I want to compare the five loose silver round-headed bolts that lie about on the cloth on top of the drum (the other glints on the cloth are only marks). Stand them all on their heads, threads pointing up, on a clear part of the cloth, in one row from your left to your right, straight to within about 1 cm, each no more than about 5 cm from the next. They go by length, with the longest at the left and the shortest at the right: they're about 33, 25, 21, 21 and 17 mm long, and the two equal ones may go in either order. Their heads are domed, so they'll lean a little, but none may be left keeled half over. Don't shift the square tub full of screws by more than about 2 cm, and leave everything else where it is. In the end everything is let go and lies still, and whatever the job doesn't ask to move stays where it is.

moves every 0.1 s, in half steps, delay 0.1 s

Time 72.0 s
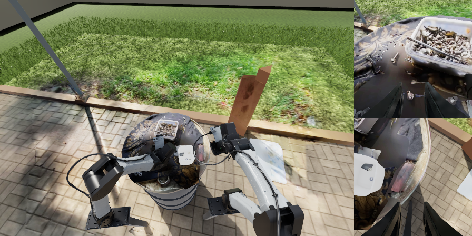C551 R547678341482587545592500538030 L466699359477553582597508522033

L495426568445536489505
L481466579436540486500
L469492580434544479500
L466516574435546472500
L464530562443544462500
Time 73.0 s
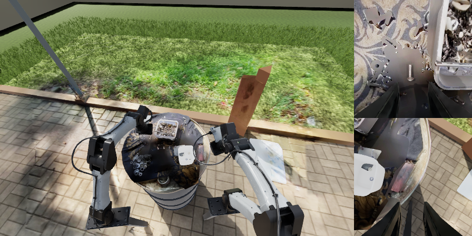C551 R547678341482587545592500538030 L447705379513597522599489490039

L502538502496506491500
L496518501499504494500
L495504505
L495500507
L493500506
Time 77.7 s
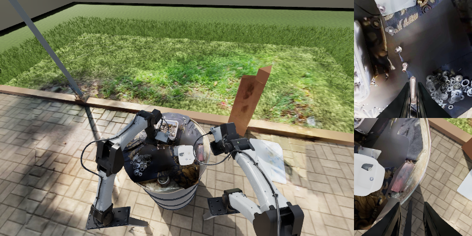C551 R547678341482587545592500538030 L464699353510599489471492405012

L526558446485608497504
L518550458487586495500
L513544465489568494500
L508534480495544495490
L511526492499528496490
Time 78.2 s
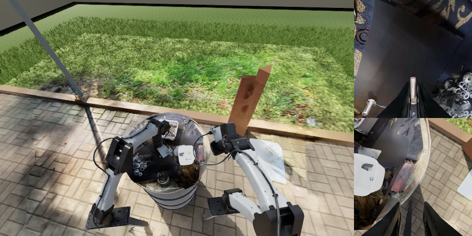C551 R547678341482587545592500538030 L467713343500596473427481434012

L503516505503514495504
L495514513504506497500
L495504513504504497500
L498498509504504497490
L498498509504504497514
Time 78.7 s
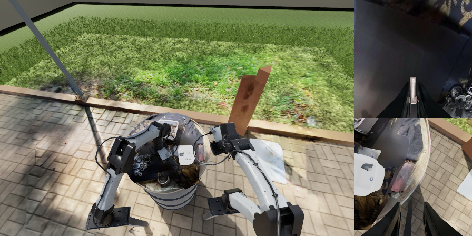C551 R547678341482587545592500538030 L467718341498596471422480441012

L498498509504504497513
L500498508504504497510
L504500511505504497500
L502500512505504497500
L504500511505504497500
L504494511505504497508
L504488511505504497508
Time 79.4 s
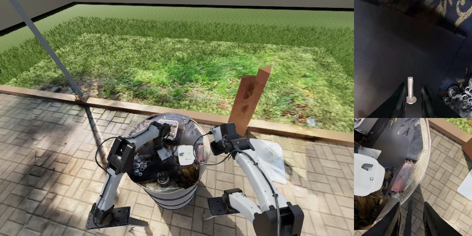C551 R547678341482587545592500538030 L466718341497595470422479441024

L505486513505504495512
L507484515507504494508
L512486518507504493500
L512488520509504492500
L512488520509504492500
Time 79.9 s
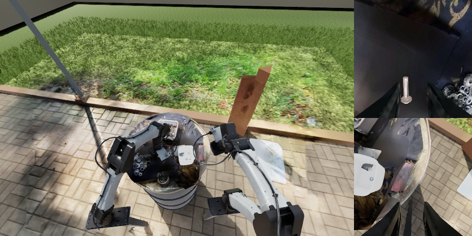C551 R547678341482587545592500538030 L465717340496595469423477441036

L512486520509504492500
L512486518509504492500
L512488518509502492500
L509486513505502495500
L506486509
L503488505
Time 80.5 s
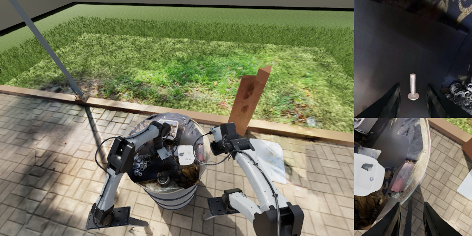C551 R547678341482587545592500538030 L467717342498596472421481442037

L500492500
L500494498
L499494496
L499496496
L500496498
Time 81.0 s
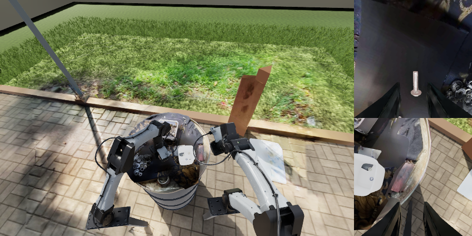C551 R547678341482587545592500538030 L467716343498596473421482442037

hold
hold
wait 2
L491494506521498512500
L484492509539498523500
L481486506558500533500
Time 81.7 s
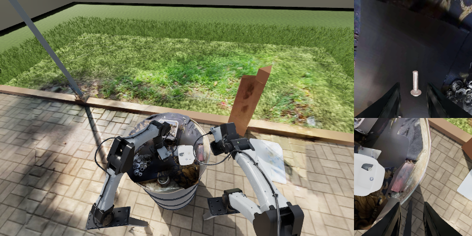C551 R547678341482587545592500538030 L467717344498597477421484441037

L482478500567502539500
L487482495571502541500
L481488496571500541500
L480496494562500536500
L482498493555500530500
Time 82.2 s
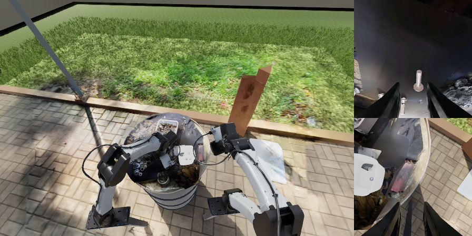C551 R547678341482587545592500538030 L468715343482597518420496440037

L484504493537500519500
L487506495521500512500
L487506498512498508492
L491506498509498504492
L493506495507498505500
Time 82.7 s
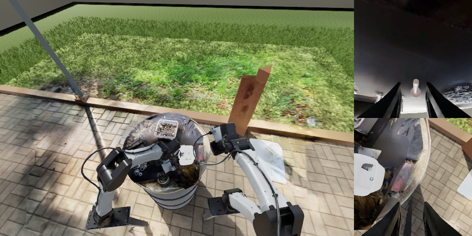C551 R547678341482587545592500538030 L468718342475591533420499441032

L491504494505500505500
L491504494505500505500
L491504494505500505500
L493502495505500505500
L493502495505500505500
L493502493505500505500
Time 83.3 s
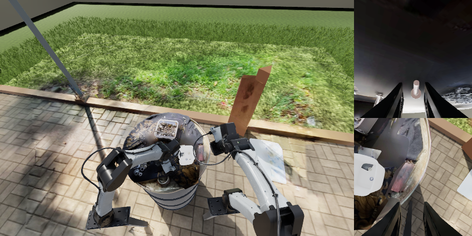C551 R547678341482587545592500538030 L467718342475591534420500440030

L493502493
L495502495
L497502496
hold
hold
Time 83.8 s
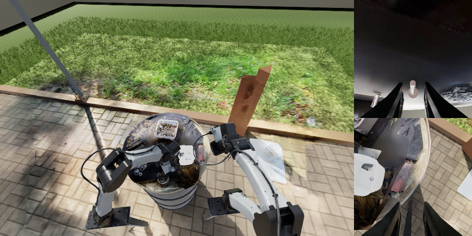C551 R547678341482587545592500538030 L466718342473589536420500440030

L500502498498500500491
L502504500498500500491
L502504500498500500483
L502504500498500498487
L502504500498500498495
L502504500
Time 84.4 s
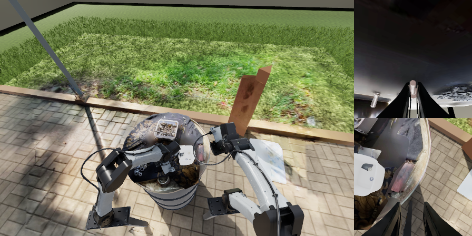C551 R547678341482587545592500538030 L466718342473589536420500440011

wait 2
L516468509503500493500
L530434516505502485500
L529412512491498475500
L526398509479496466500
L517418503456488454500
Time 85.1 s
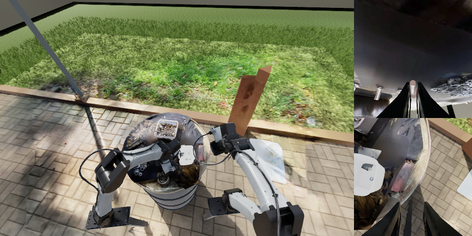C551 R547678341482587545592500538030 L468712340475592530420498440011

L504446501438482445500
L504466501432478434500
L513482502434476428500
L517496505437474421500
L520498510440472416500
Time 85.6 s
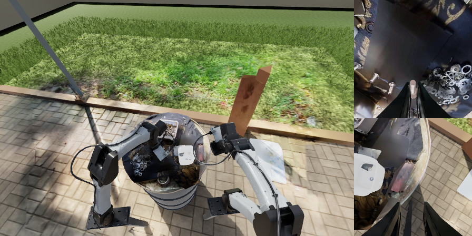C551 R547678341482587545592500538030 L463703341505599491432496427011

L518492527447468411500
L517486542453464408500
L506490548459458406500
L494494550463454408500
L482500555473456416500
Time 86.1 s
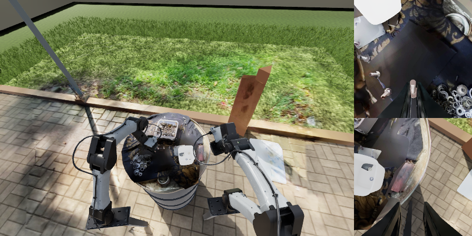C551 R547678341482587545592500538030 L460705347556576468454497411011

L473508557481458424500
L478526543489470447500
L481540528493480465500
L495528513496490478500
L499514506497494486500
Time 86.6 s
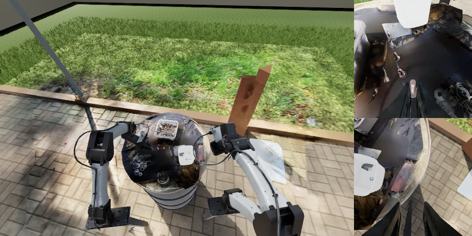C551 R547678341482587545592500538030 L454711355584550477474499403011

L499504506500496490500
L497502505500496492500
L497504505501496494500
L497504505501496494500
L496504503
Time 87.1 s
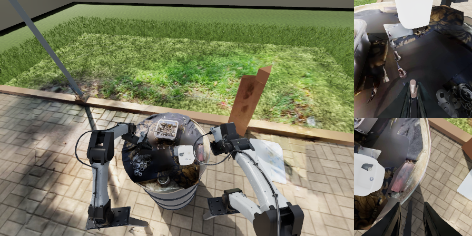C551 R547678341482587545592500538030 L455712355586547478476499403011

L496504503
L498504500
hold
hold
hold
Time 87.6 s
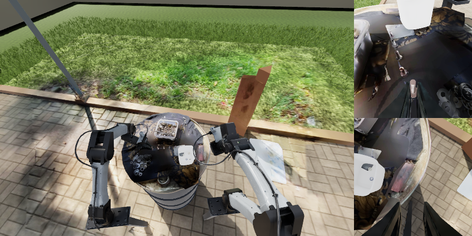C551 R547678341482587545592500538030 L454712356587545479477499403011

hold
L498508500
L498516500
L498520500
L498518500
L498514500
L498510502
L498506500
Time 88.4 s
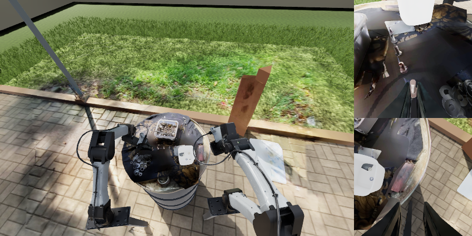C551 R547678341482587545592500538030 L454715356587545479477499403011

L498506500
L498506500
L498506500
L498506500
L498506500
L498506500
L498506500
L498504500
L498504500
L498504500
L498504500
L498504500
L498504500500500502524
L498504500500500502524
L500498500500500500513
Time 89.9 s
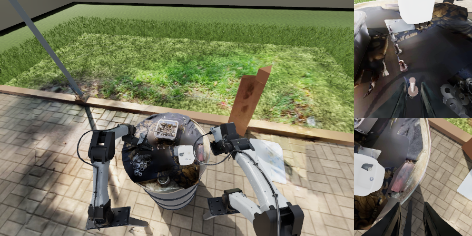C551 R547678341482587545592500538030 L454716356587545479477499403021

L503486504
L503486504
L503488504
L501454516509500496500
L502422528518500496500
L499398525513496503500
L495382515506494509500
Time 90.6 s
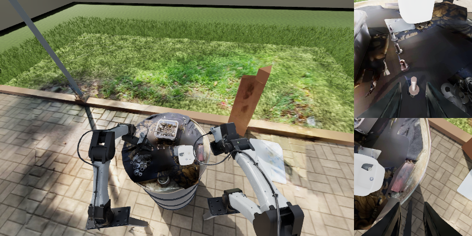C551 R547678341482587545592500538030 L454716356586546478476499403034

L474376493483476536500
L456384474465458558500
L436398464458432574500
L423418461455412581500
L409434455462394575500
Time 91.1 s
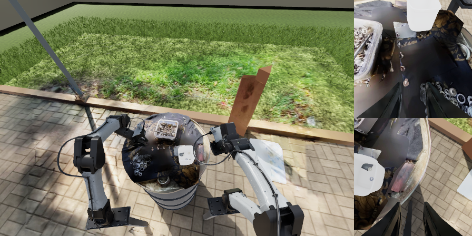C551 R547678341482587545592500538030 L448692354574567489498486401034

L401440447471380567500
L399444433482374555500
L395448425492370542500
L398462419502372528500
L399474416508376519500
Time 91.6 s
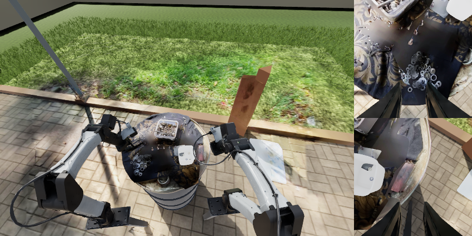C551 R547678341482587545592500538030 L431678342540589524566490426034

L411488422512390510500
L421496432515404505500
L441514449511428502500
L455524460504446501500
L471522477500466500500
